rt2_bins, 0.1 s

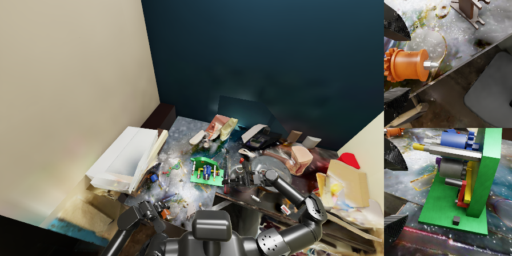R 417 -177 96, 17 68 -71, 6 -72 -69, 69. L 244 271 69, 22 -22 -95, -56 77 -31, 74. Camera -75 76 1192, 70 -1 -71, -2 -100 0

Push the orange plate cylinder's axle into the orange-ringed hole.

0 128 128 128 128 128 128 86 129 128 125 128 128 128 76
